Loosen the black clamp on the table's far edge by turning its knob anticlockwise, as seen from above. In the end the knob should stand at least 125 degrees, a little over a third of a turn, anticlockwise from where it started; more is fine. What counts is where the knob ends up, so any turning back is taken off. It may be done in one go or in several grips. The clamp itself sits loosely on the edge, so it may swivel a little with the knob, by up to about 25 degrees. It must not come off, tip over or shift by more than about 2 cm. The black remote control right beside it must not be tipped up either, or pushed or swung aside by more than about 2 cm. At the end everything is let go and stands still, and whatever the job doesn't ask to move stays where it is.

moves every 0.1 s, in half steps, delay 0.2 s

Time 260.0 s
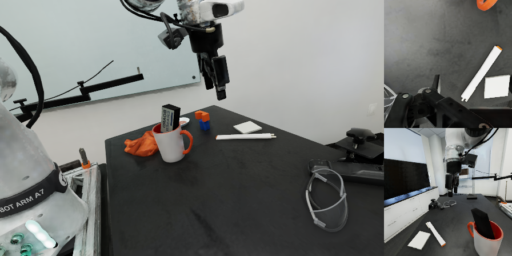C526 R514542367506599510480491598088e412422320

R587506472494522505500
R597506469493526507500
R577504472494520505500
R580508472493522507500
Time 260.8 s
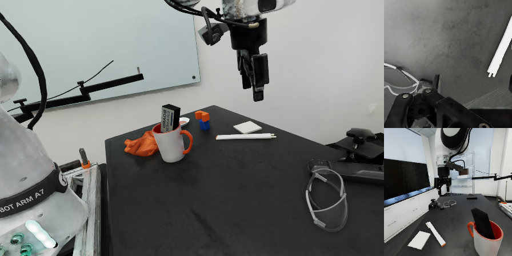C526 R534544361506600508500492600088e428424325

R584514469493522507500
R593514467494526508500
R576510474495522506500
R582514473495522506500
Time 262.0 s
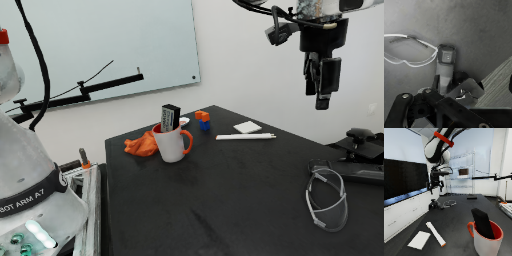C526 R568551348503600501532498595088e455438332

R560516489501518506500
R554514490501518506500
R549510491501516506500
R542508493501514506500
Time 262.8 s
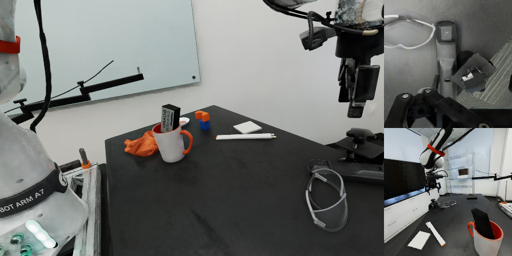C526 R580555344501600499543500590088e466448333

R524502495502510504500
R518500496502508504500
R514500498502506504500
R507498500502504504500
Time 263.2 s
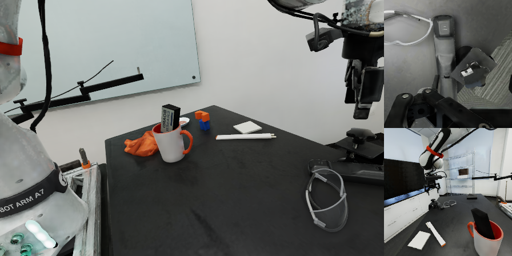C526 R583556344502600499545500589088e468450334

R504496501502504504500
R503496502502504504500
R502496501502504504500
R504496501
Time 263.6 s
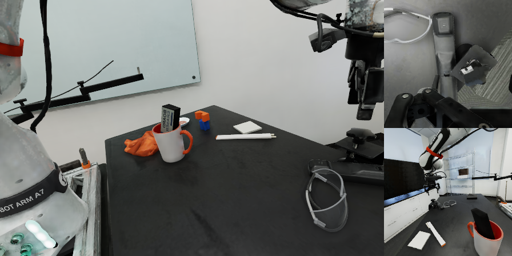C526 R584557343501600499546500589088e469452334

hold
hold
hold
hold
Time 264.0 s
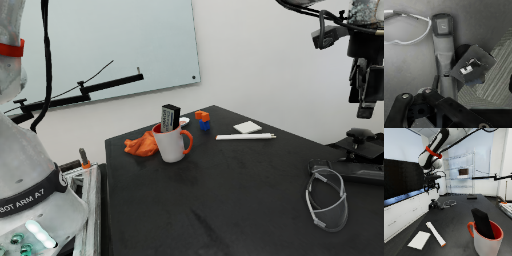C526 R585556343500600500547500588088e470452334

hold
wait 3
R510526500500508500500
R522548501500514500500
R529564501500516500500
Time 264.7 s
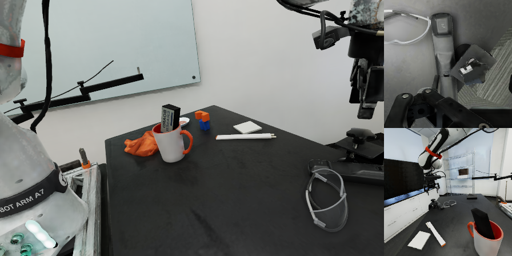C526 R585556343500600500548500588088e471453334

R529556501498512499500
R527552500500510497500
R523542502498510496500
R522536501499510494500
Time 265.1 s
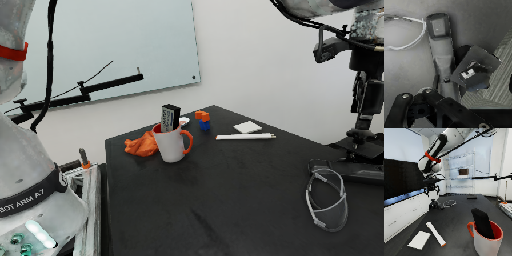C526 R586565344497600500554501584088e474458334

R522532501499508494500
R519530501500508493500
R519526501500506493500
R517524500500506493500
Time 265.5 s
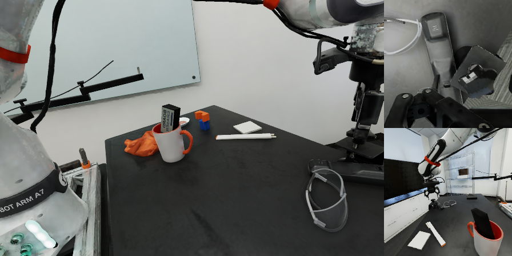C526 R587569344497600500557502582088e476461335

R517524500500504493500
R517524500499504494500
R516518502499504494500
R516512502499502494500
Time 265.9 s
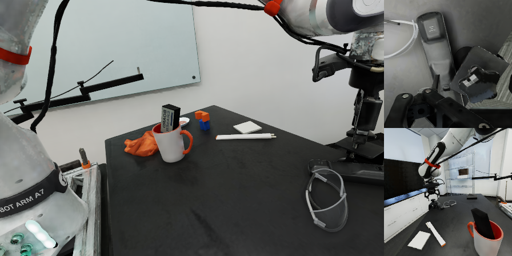C526 R587572344497600500560502580088e477463335

R516508502500502493500
R514504501500500493500
R514504501500500493500
R513504499499500494500
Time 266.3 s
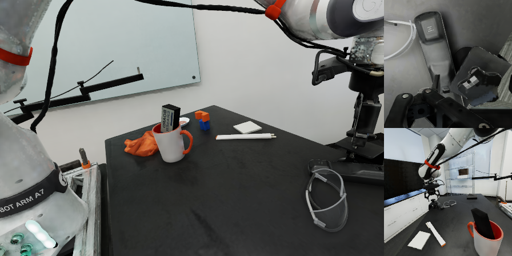C526 R588574344497600500561502580088e478464335

R508504499
R504504501
hold
hold
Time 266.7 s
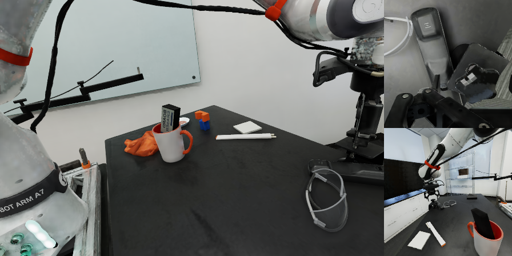C526 R589574344499600500561501579088e478464336

hold
hold
hold
hold
hold
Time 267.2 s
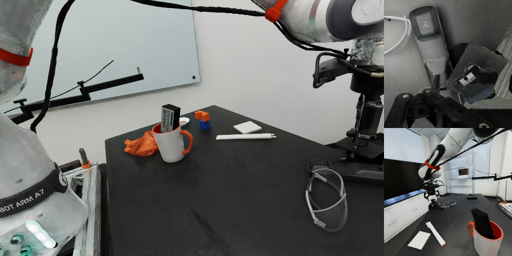C526 R590574344500600500561501580088e478464336

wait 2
R498500499500500500460
R498500499500500500460
R498500499500500500460
R498500499500500500460
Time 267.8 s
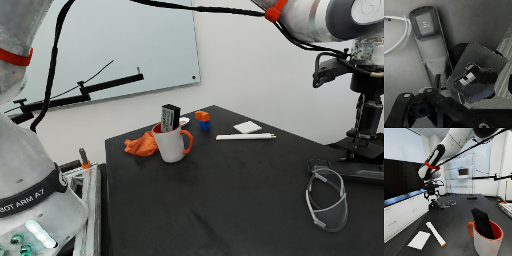C526 R590574344500600500561501579076e478464336

R497500500500500500460
R497500500500500500460
R497500500500500500460
R499500502500500500460
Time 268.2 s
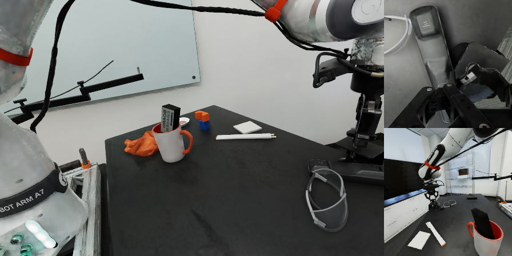C526 R590574344500600499561501579051e478464336

R499500502500500500460
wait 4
R497500500500490500490
R498502499500480500490
R500504497500466500490
R500504497500456500490
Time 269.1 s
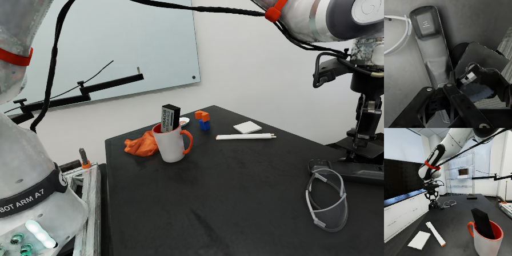C526 R590574344500600499560501580051e478464336

R499506494500446500490
R500508493500442500490
R500508493500428500490
R500508493500418500490
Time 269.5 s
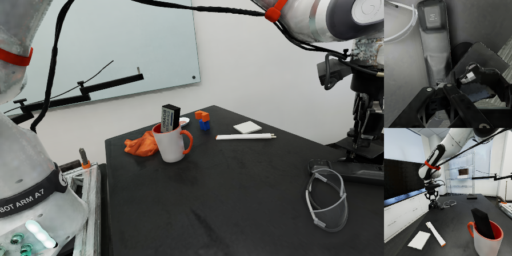C526 R590574344500600499542501591051e478464335

R500508493500400500490
R500508493500386500490
R500508493500370500490
R500508493500360500490
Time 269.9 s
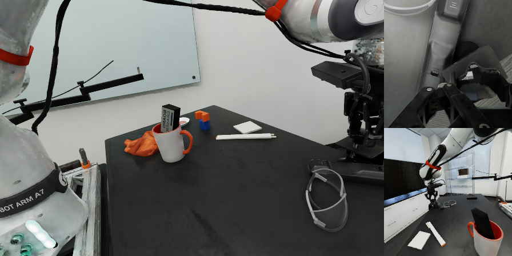C526 R590574344500600500507500600051e478464333

R500508493500352500490
R500508493500348500490
R500508493500346500490
R501508491500344500490
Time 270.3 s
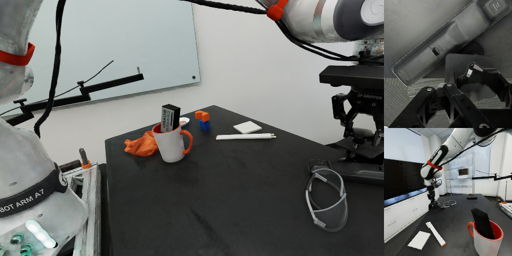C526 R590574344500600500444500583051e479464328

R501508491500346500490
R501508491499348502490
R501508488499362502490
R502508484499374502490
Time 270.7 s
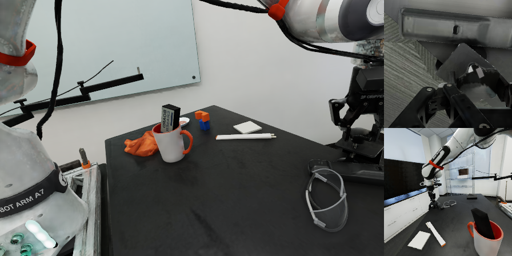C526 R590574345501600501401501512051e479464323

R501506486498398503490
R502504487498416503490
R502504487498444503490
R502504487499466504490
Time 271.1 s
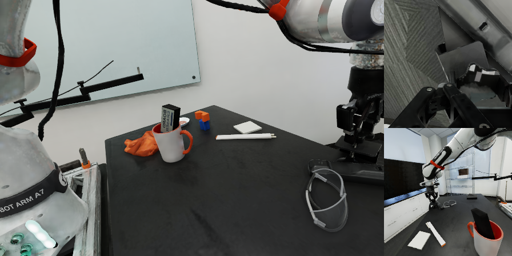C526 R590574345502600500407502464051e480464321

R502504487499482504490
R502504487499488504490
R502504487499490504490
R502504487499492504490
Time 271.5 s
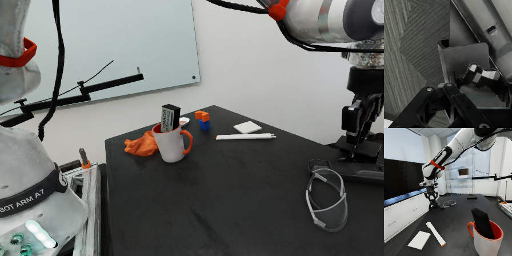C526 R590574346502600500414502449051e480465320

R502502487499494504490
R502502487
R501502486
R501502486
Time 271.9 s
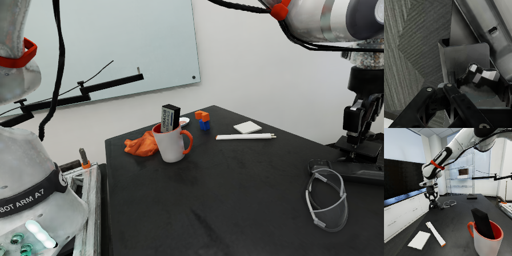C526 R590574346501600501416501446051e480465319

R501502486
R501502486
R501502486
R501502486497502500537
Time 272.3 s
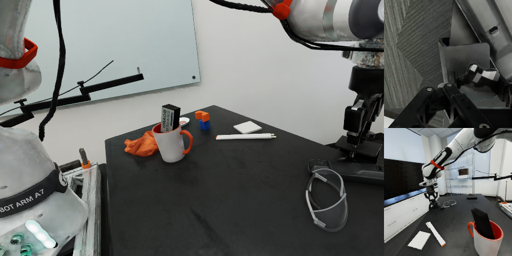C526 R590574346500600501416501446051e481466319

R501500486497502500537
R501498486497502500537
R506494495500502497530
R507470510502500497521
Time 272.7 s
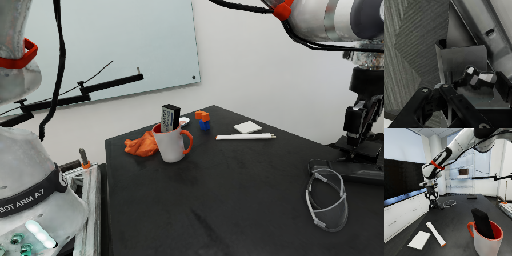C526 R590575344499600500416499446063e481466318

R508450520502500497512
R507414525
R503386527
R499374529
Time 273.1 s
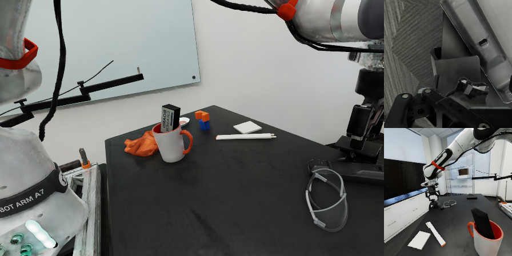C526 R590574340498600499416498446088e481466317

R495372531
R494406533505500496500
R491440533507500497500
R491468533507500497500
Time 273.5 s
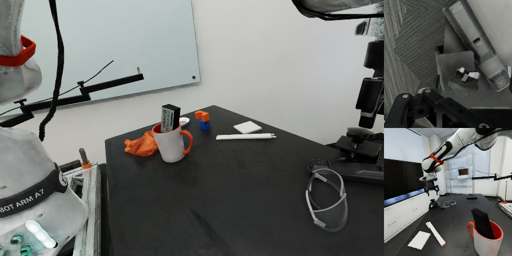C526 R591558340499600497416497446088e479462318

R493482534508500499500
R493484534508500499500
R493484534508500499500
R493484530507500497500
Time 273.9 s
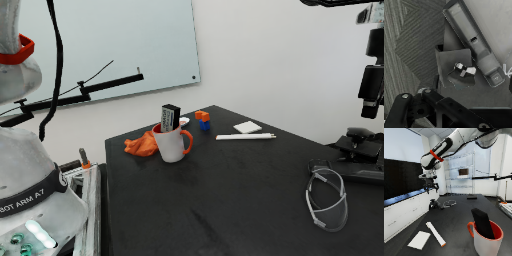C526 R591556340499600497416497446088e478460318

R495486521
R496488512
R496494505
hold
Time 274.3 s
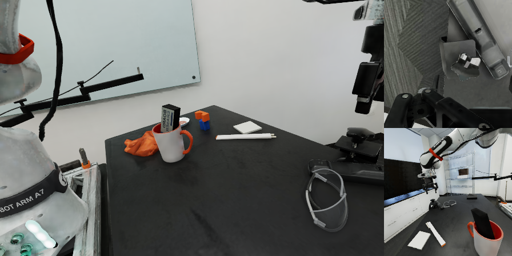C526 R591554344499600500416499446088e477460319

R501504496
R504506495
R504504495
R504502495
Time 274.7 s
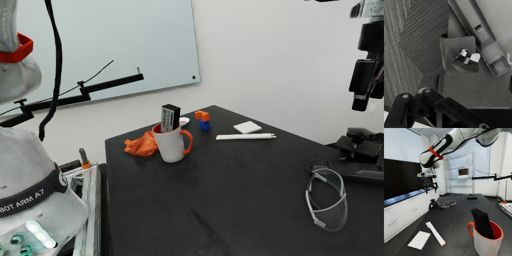C526 R590554344499600500416500446088e476458319

hold
hold
hold
hold
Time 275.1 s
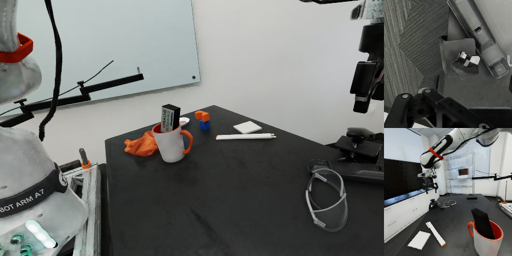C526 R590555344500600500416500446088e476458319

hold
hold
hold
hold
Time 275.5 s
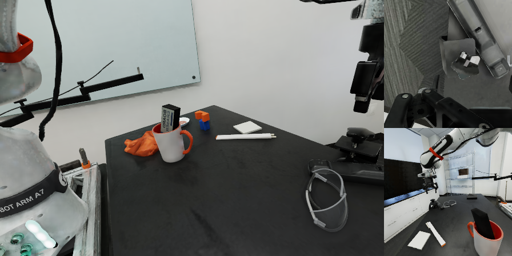C526 R590554344500600500416500446088e476458319

hold
hold
hold
hold
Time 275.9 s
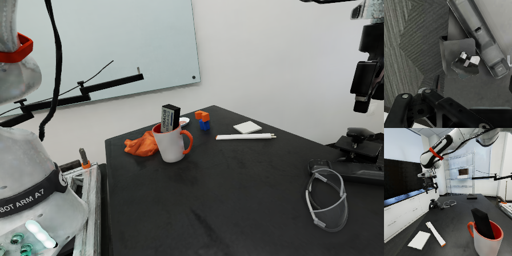C526 R590554344500600500416500446088e476458319

hold
hold
hold
hold
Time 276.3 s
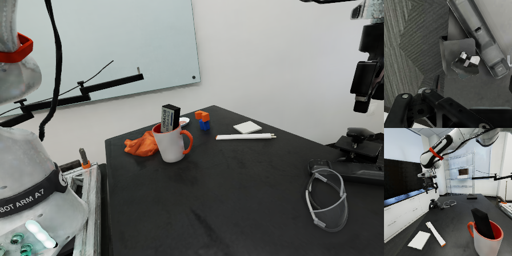C526 R590554344500600500416500446088e476458319

done
